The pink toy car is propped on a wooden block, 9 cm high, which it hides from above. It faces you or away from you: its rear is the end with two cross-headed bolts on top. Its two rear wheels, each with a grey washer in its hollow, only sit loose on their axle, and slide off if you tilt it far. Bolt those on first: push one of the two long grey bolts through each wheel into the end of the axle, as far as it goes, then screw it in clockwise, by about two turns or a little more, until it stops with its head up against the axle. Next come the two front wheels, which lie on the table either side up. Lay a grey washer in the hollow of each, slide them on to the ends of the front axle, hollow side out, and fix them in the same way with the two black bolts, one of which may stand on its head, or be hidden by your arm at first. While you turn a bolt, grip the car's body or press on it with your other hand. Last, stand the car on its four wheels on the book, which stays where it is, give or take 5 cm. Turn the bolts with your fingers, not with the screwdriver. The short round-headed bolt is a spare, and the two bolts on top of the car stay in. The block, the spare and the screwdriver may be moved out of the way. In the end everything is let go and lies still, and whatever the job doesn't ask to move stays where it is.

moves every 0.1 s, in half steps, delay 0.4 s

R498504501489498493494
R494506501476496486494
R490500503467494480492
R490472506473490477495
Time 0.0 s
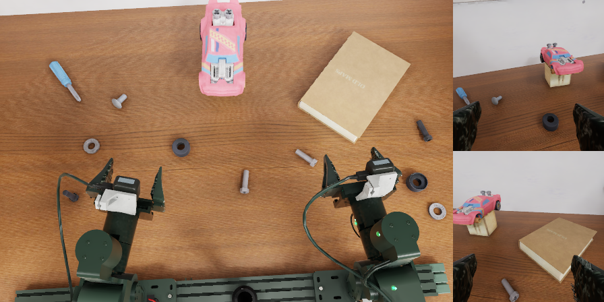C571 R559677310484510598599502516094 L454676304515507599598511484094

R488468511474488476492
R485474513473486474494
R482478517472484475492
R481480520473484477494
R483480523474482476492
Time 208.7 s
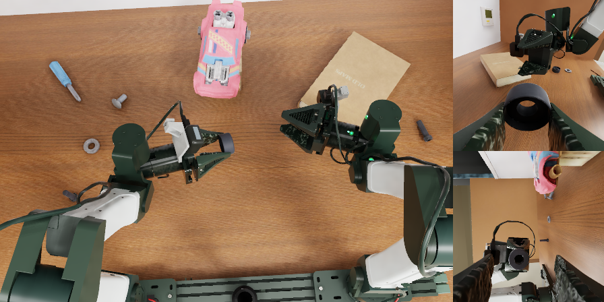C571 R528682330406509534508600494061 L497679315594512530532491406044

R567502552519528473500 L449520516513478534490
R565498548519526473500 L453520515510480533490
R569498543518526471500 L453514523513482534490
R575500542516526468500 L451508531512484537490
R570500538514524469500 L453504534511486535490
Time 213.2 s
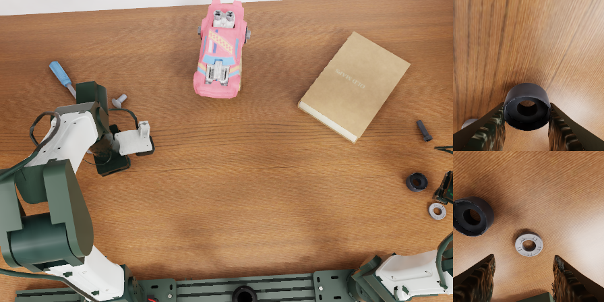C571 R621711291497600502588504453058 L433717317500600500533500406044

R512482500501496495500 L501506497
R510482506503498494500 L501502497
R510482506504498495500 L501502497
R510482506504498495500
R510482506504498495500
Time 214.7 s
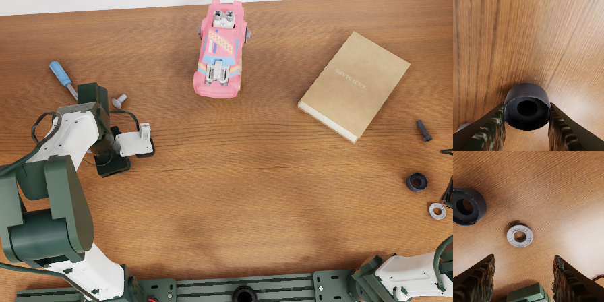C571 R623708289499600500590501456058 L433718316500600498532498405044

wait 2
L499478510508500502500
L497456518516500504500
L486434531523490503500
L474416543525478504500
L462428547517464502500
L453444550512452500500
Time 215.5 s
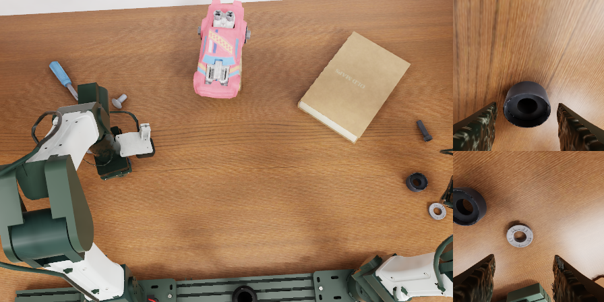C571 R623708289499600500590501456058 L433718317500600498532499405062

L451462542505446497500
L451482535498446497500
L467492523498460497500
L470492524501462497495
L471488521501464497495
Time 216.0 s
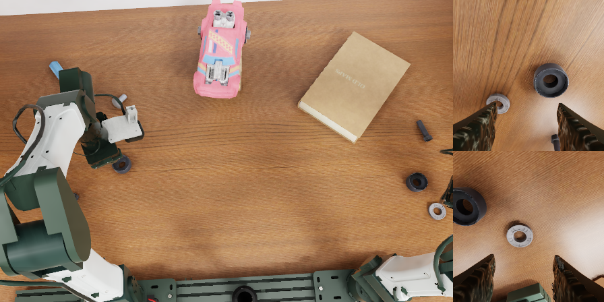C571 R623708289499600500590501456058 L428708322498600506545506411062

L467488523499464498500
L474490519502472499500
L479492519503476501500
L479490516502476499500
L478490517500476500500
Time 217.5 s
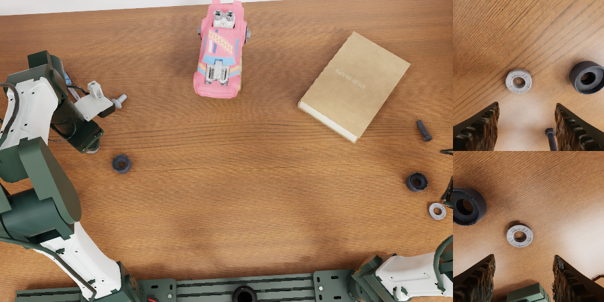C571 R623708289499600500590501456058 L416707327500600497578498438058

hold
hold
hold
hold
R492520498 L497518499
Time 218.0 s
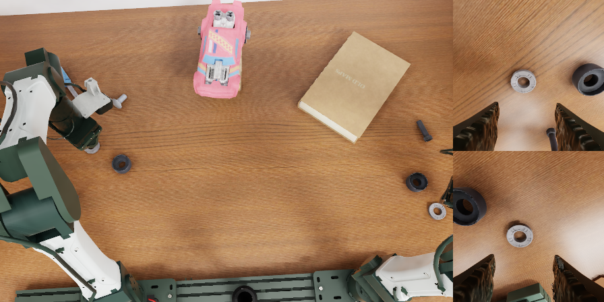C571 R623708289499600500590501456058 L415706329500600498580499440058

R485540497 L490536499
R477554492 L491556496
R468558484492500507500 L495572487
R473556485493500508500 L502568480494504497500
R474558487493498508500 L506556478494504497500
R473562485492498509500 L506546483496504498500
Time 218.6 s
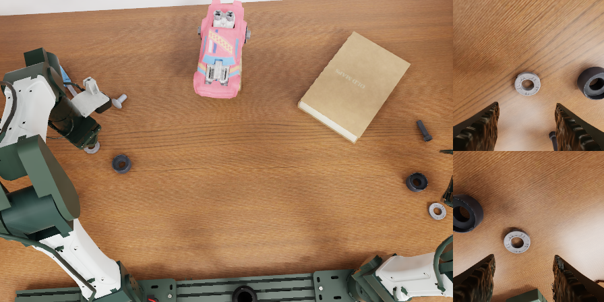C571 R624710289502600502590499456058 L414708330499600500581501441058

R470562485490498510500 L507542484496506498500
R470550485493498511500 L508534482495506499500
R470538485492498509500 L508526482495506499500
R473528485492498509500 L507518484496506498500
R474526487492498509500 L507516484496506498500
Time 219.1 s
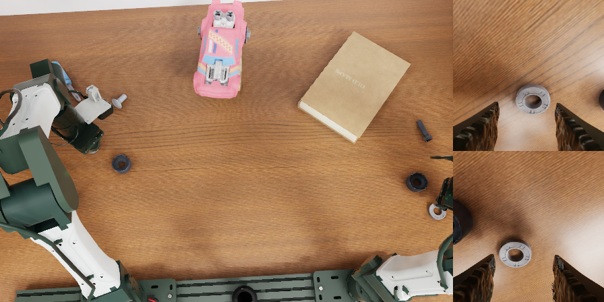C571 R624717289503600503589498455058 L412718331499600500582501442058

R474526487493496508500 L507516484496506498500
R474526487493496508500 L507516484496504498500
R478522490493498508500 L506512487
R488514495496498505500 L503506494
R494506497
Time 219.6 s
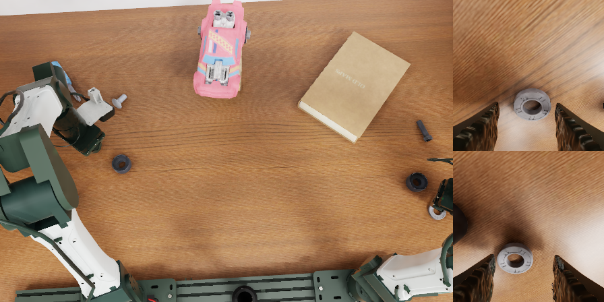C571 R623719289502600502589499454058 L412720330500600500581500442058

R496502498
R496502498500500500470 L502502499500500500471
R496502498500500500470 L502502499500500500471
R496502498501500502485 L503502498500500500486
R496502498499500503492 L505502497499500498492
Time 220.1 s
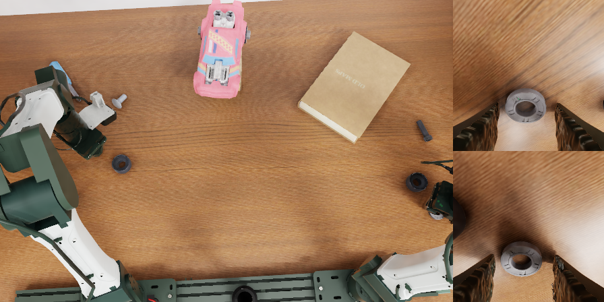C571 R621722288499600499590500455058 L413721328500600498580499440057

R495502499499500503492 L505502497499500498492
R497502499501500502492 L503502498499500498492
R506480506506500494490 L502478503505500501490
R512458514511498487490 L500456512512502505490
R506444531513488486490 L524442498512512505490
R498436549512478489490 L543428491512522505490
R494442554509476492490 L552426491512528505490
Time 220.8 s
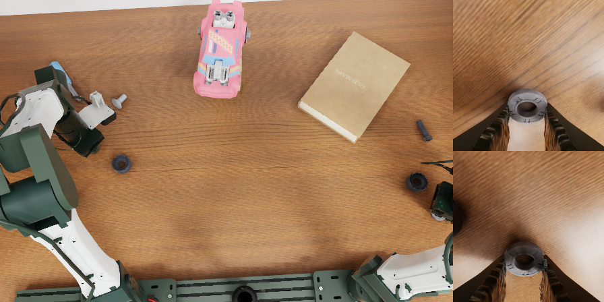C571 R621722287500600499590499455037 L413721329500600499580499440037

R498446561508474493490 L556438486508532502490
R500448560506474494490 L553456476503530501490
R497456555505476497490 L548464475500528500490
R500464548505478497490 L540466481503524501490
R506472538505484497490 L528468493505518501490
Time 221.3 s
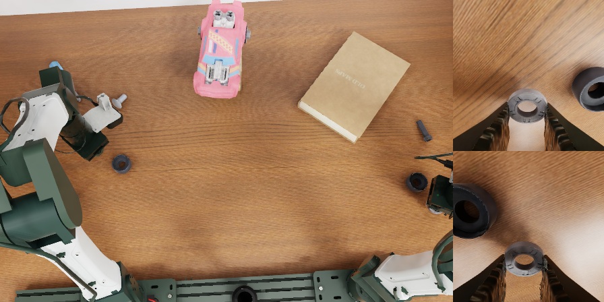C571 R617716291502600500593498464037 L419715325499600501574501433037

R504476535503486498490 L523470496505514501490
R503476533503486498490 L520472495505512501490
R501476534503486498490 L519472493505512501490
R503476533503488498490 L519472496505512501490
R505476532503488498490 L517472497505512501490
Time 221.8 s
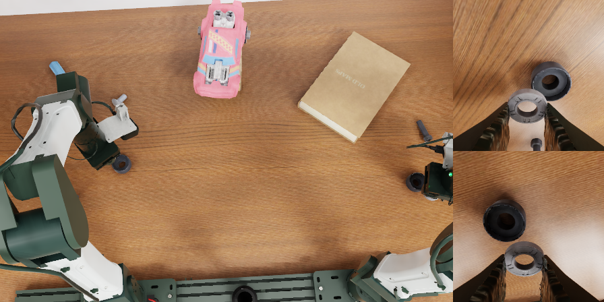C571 R614712297501600499597499477037 L427712319500600498564498423037

R505478532506488499490 L517472497505510501490
R505478532506488499490 L517472497505510501490
R505478529506490499490 L514474501505508501490
R509480527505494497490 L509476504505506501490
R512480525505496497490 L506476506505504501490
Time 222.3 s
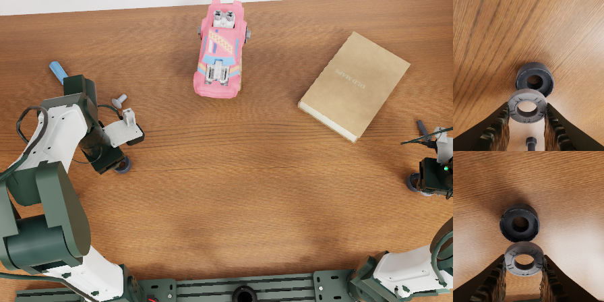C571 R611711300499600497599500484037 L430712316500600496559497419037

R513480523505498497490 L504476507507504500490
R515480522507498496490 L504476507507504500490
R515482522507498496490 L503476510507504500490
R512486516505498497490 L502480508505502501490
R506492510 L502488508
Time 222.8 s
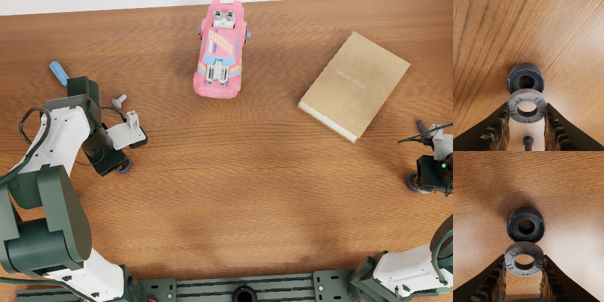C571 R610711301499600496599501488037 L431711315500600496557496418037

R503496505 L501492509
L498492508
L498494508
L498494508
L498494508
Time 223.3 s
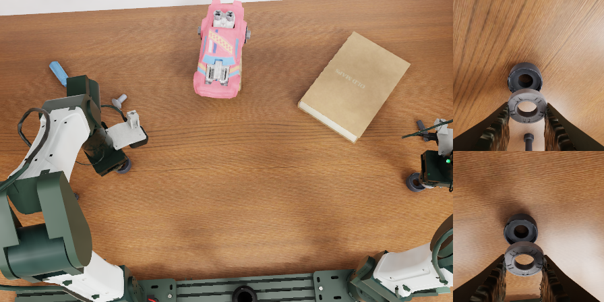C571 R612709304501600499599499488037 L432709315500600497555498417037

L499496505
L498498504
L499498503
hold
hold
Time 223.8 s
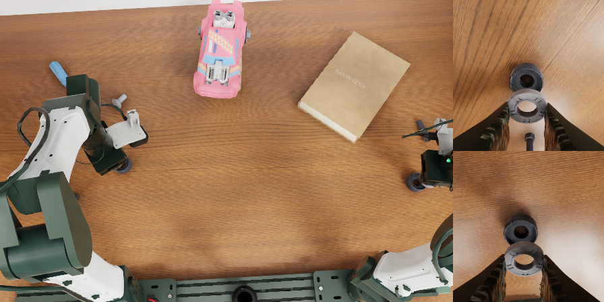C571 R612708304500600499599500489037 L432709315500600498555498417037

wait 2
R496510505 L503512501
R493520508 L505520501
R492522507 L509524499
R493524504 L507530496
R492524498 L505536488
R490528494 L503540485495498499490
R488530491 L503546477492498498490
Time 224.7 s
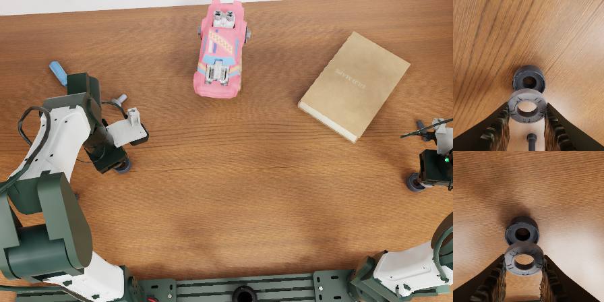C571 R611710305500600499600500490037 L433708317500600500555501416037

R487532485495504503490 L505546476489498497490
R487530485495504503490 L503544477489498497490
R487524485495504503490 L503540477489498497490
R487520485 L504538475489498497490
R487518485 L505534476489498497490
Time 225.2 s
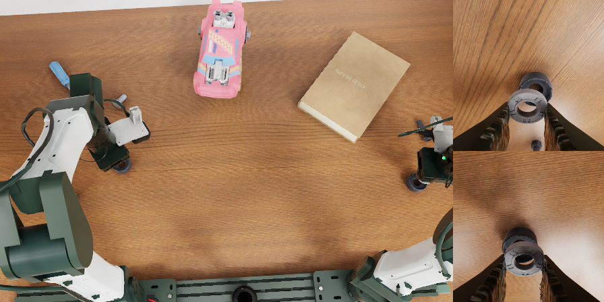C571 R612712307501600500600499490037 L433710319499600504555504416037

R488516484 L503534477489498497490
R489516485 L503532477489498497490
R489516485 L503532477489498497490
R491512489 L503526482492498498490
R494506494 L501514490
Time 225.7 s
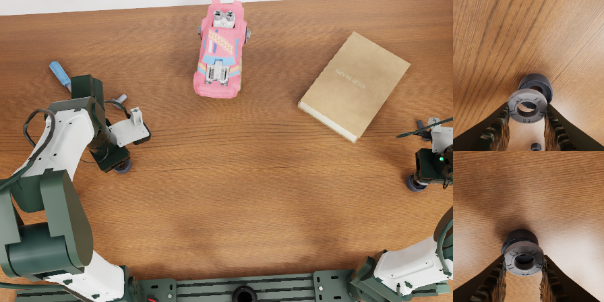C571 R612714307501600500599499490037 L433711319499600504555503416037

R498502497 L500506496
hold
hold
hold
hold
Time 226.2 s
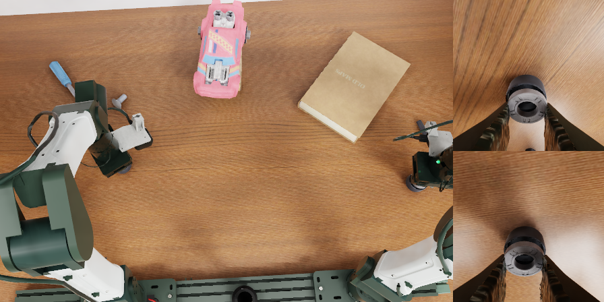C571 R610715305500600498599500489037 L433715316500600499555499417037

R503500501 L499502503
R504502502 L499502505
R504502502 L499500505
L499498505
L499496505
L499496505
L499496505
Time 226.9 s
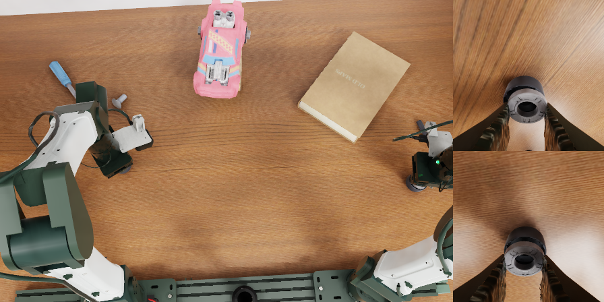C571 R610716305500600498599500489037 L434716316500600498555498417037

L499496505
R502498503502498499514 L499496505500500500514
R502498503502498499506 L499496505500500500507
L499496505
L500494507
L499496505
L499496505
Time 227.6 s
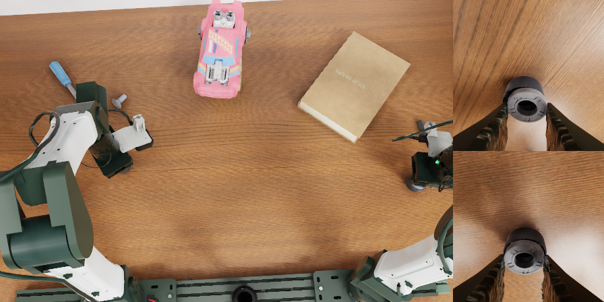C571 R610716305500600498599500489046 L434716316500600498555498417046

hold
R501494502 L500494500
R501490502 L502490499
R501486502500500500506 L500488500500500500505
R502482503502500499506 L499486503503500501505
